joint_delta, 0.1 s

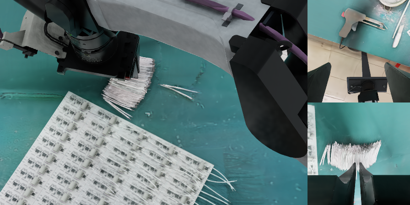R joints 33 138 118 -67 10 -24, 399 -104 29, 14 -12 -98, 82 -54 18, 5. L joints 11 85 112 -87 5 10, 277 353 314, 49 0 -87, -2 -100 -1, 87. Camera 7 34 809, 39 -18 -91, -37 -93 2

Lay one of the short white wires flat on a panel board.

R499491493506500499495
